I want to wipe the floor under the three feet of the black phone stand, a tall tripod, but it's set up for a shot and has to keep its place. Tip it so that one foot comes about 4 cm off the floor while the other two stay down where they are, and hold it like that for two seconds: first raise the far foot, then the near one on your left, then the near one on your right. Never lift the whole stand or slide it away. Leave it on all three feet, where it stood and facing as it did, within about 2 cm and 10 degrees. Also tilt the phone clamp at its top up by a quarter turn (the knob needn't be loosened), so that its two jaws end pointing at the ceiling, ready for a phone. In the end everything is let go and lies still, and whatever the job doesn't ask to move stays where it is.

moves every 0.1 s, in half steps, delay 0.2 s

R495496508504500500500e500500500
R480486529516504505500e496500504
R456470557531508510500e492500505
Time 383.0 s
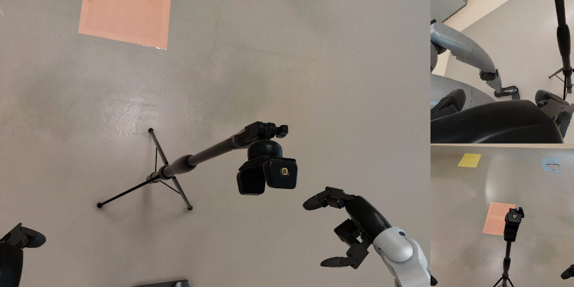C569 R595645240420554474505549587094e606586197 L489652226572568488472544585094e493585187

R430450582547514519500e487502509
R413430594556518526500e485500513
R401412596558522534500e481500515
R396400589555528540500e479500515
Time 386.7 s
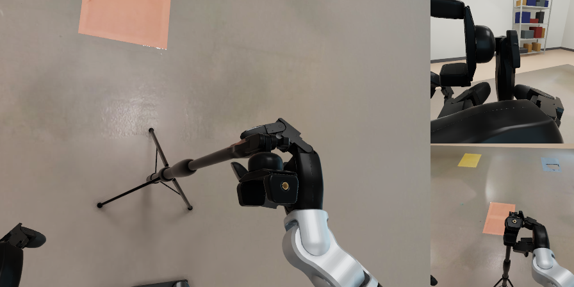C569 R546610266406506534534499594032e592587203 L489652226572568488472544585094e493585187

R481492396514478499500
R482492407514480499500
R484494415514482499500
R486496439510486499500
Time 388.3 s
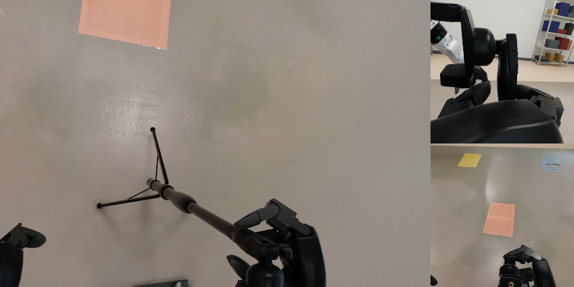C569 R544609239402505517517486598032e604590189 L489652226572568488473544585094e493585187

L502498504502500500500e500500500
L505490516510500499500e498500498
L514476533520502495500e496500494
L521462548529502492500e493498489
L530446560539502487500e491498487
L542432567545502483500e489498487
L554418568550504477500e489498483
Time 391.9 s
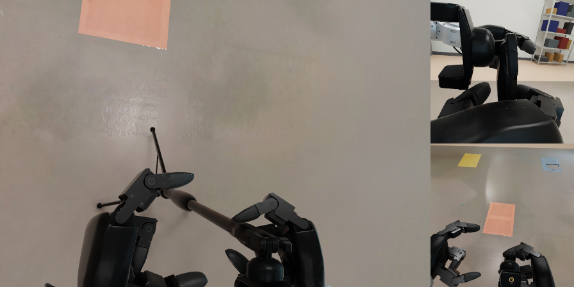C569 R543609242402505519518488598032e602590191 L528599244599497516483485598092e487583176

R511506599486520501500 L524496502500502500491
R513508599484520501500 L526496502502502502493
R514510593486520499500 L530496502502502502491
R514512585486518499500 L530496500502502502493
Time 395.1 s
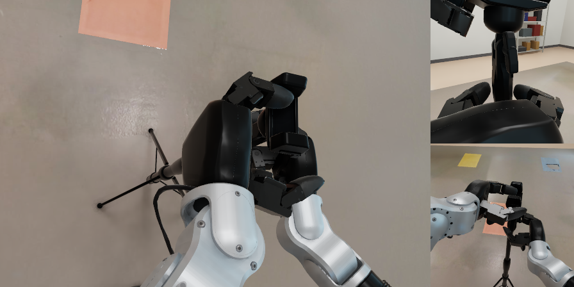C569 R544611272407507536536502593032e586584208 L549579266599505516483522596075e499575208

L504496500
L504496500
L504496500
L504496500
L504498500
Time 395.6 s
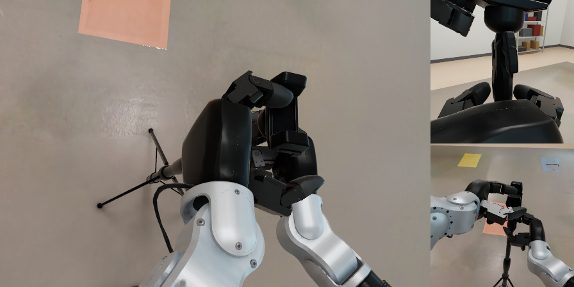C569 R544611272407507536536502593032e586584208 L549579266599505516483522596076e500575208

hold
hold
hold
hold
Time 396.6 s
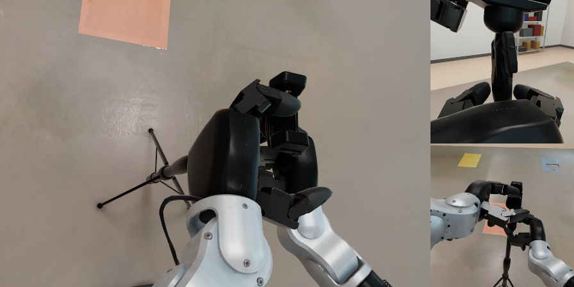C569 R545611273407507536536502593032e586584208 L550578263599505515484522596076e499576207

L495500478
L495502484
L495502492
L496504496
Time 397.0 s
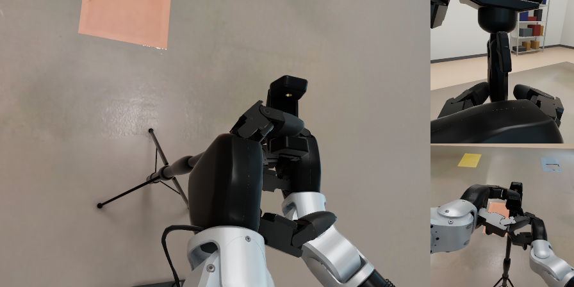C569 R546610273407507536536502593032e587584208 L550577258599505515484521596077e498578204

L490504501
L484504505
R508498505498504500500 L473504510
R515498509496508502500 L467502514
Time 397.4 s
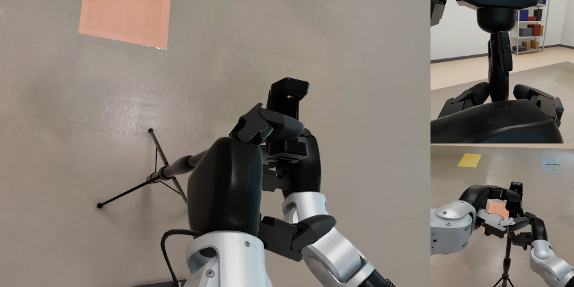C569 R546611273407507536536502593032e587584208 L549576257599505515484521596077e498578204

R535494520492516503500 L475502516502494500500
R550492529488522505500 L485502519504490502500
R570490539482530507500 L495508520512478505500
R575490545477534508500 L499514520518468507500
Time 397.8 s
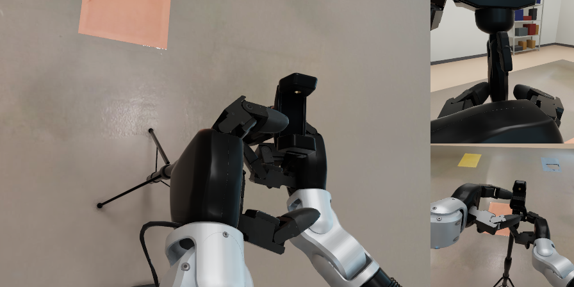C569 R550610275409508541541505591032e588584209 L545577259599505516484522596077e496577203

R581490550475536508500 L503518518526456508500
R583490550473538508500 L503520516529450510500
R581496544474534506500 L503518514529448512500
R574500537476530504500 L501516514529450512500
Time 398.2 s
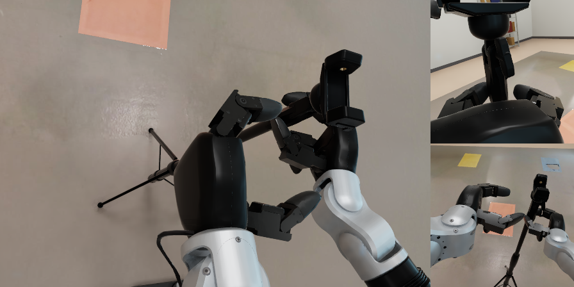C569 R563608283418510557557518580032e592581212 L546579263594505535465511593077e500581202

R554504528482522503500 L499514510523460512500
R539506519488516501500 L498514506517470509500
R522506507492508501500 L500510500510484507500
R508504501 L500510498504494504500
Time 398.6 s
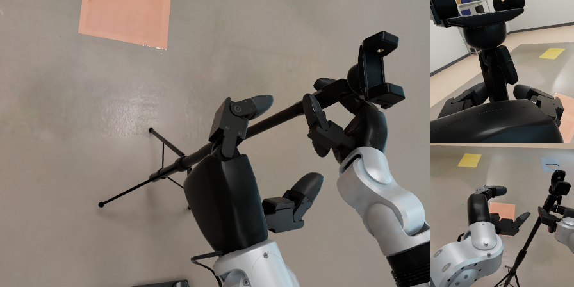C569 R574608290428516568569528566032e592576216 L547581266581502559441495581077e507586199

L500508496
L500508496
L500508496
L500508496
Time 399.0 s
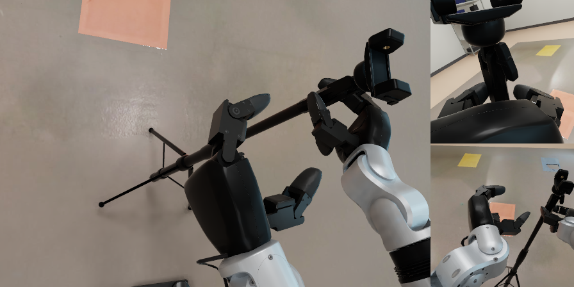C569 R575608290430517569570531564032e591575217 L547581267578501563437491578077e508586198

L502506496
L502504498
hold
hold
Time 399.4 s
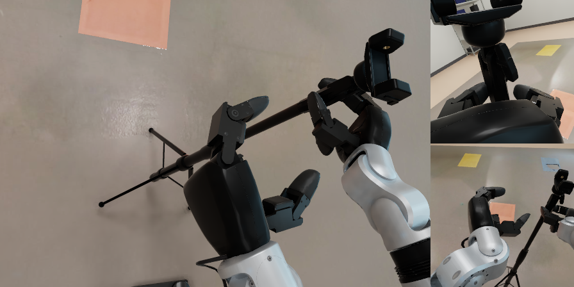C569 R575608290429517569570531564032e592575217 L547582266578502563438491578077e508587198

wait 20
R492500497502498498500
R484500493
R463500481506494496500
R446498472508490495500
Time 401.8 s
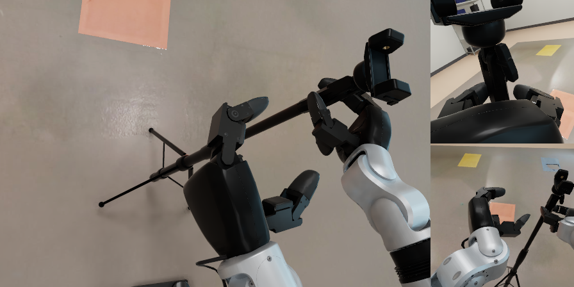C569 R575608290429517569570530564032e592576216 L547582266578502563438491578077e508587198

R424498463513484493500
R417494458515484491500
R411496456517482489500
R411496456517482489500
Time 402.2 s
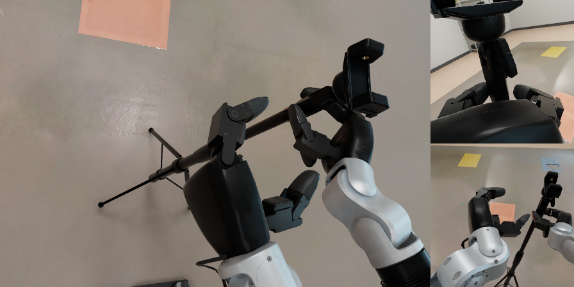C569 R566609285426517565567525569032e591580213 L547582266578502563438491578077e508587198

R418500460515484489500
R426500463515486491500
R448500472511492493500
R465500480508494495500
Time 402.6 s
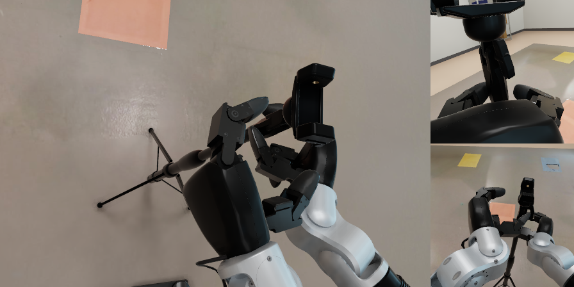C569 R551609277421517559561516578032e588583209 L547582266578502563438491578077e508587198

R489500485504498498522 L504500502500500500482
R505500486504498500522 L508498505500500500482
R519502479502498500521 L511498509500500500479
R526500476502498500516 L517496511500500500486
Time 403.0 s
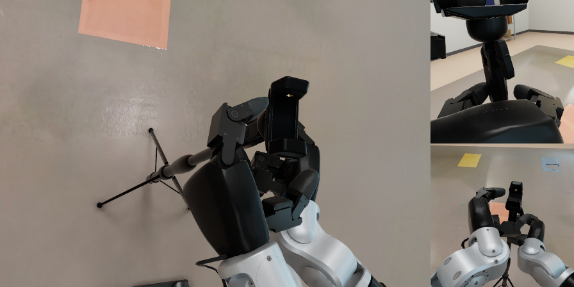C569 R547609274420516557559511580036e586585207 L547583266578503563438491578072e509587198

R526500472500498500514 L515496511500500500485
R524500474500498502510 L513496509500500500490
R526504472500498502508 L499496512502498500493
R530508472500500504506 L487494515500500498500
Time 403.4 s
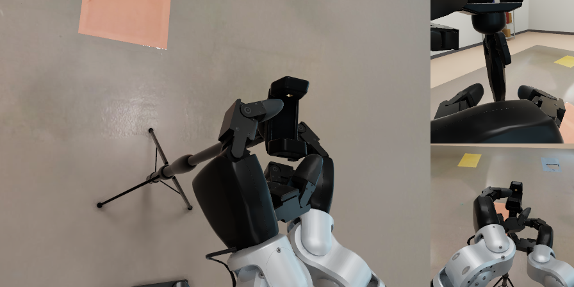C569 R552610270420517557559510580049e592587204 L549583268578503563438492578052e510586199

R534512470500500504506 L460490527498500494500
R534512470502500504505 L441488538497500492500
R530510474502500502505 L420490551495498490500
R526510476 L412490556495498488500
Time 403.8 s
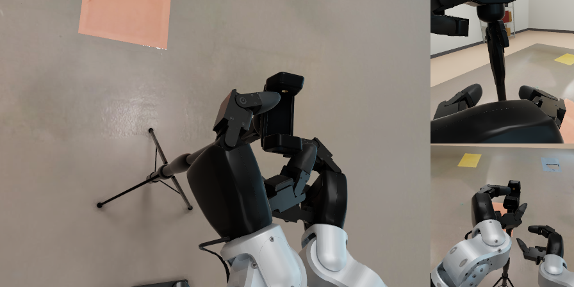C569 R559613265420517557559511580052e598588199 L546582271578502562438493578048e509585201

R519508481 L404492560493498485500
R515506487 L404494560493498485500
R507502492 L412496554495498486500
R504500496 L421496549495498486500
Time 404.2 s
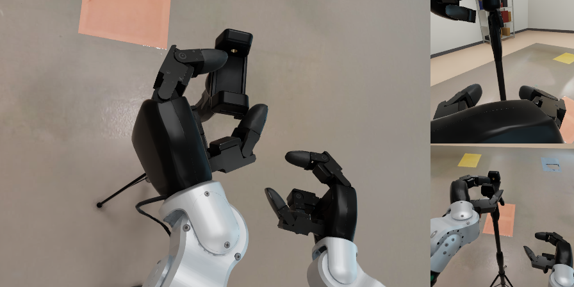C569 R564614261420517557559511580052e602589195 L532582280578501562438499578048e503581204

L441496536497498490500
L456496525497498492500
L475494512
L485494507
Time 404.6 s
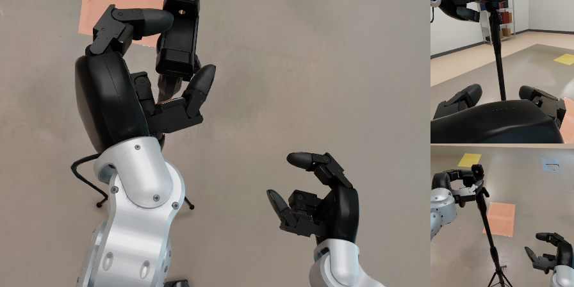C569 R564614261420517557559510580052e603589194 L520582287577498563437505577048e500576208

L494494504
L496494504
L496494502
L496494502
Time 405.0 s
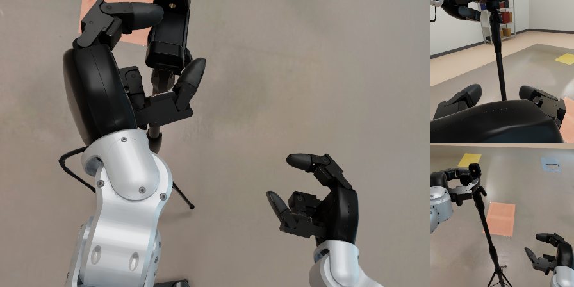C569 R564615260419517557559510580052e603589194 L518582288577498563437506577048e500575209

L496494502
L498494502
L500494502
L500494502
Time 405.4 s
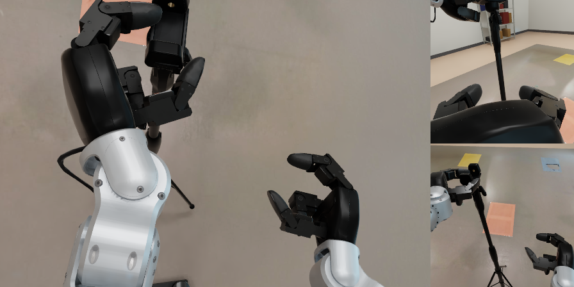C569 R564615260420516557559510580052e603589194 L518582288577497563437507577048e500575209

L500496502
hold
hold
hold
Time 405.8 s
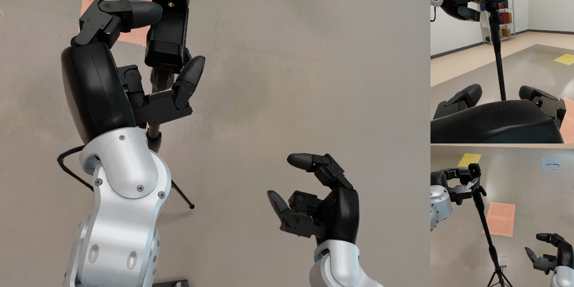C569 R564615260420516557559510580052e603589194 L518582288577497563437507577048e500574209

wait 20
L508500495
L517498489502500502500
L540498475504500506500
L557502464503500508500
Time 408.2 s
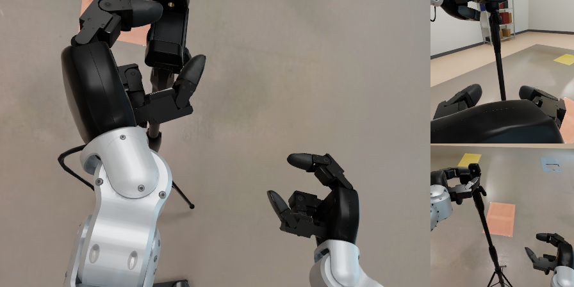C569 R564615260420516557559510580052e603589194 L518581288577497564437506577048e500575208

L577502451505502510500
L586500446505502510500
L592502440507500513500
L592504440507500515500
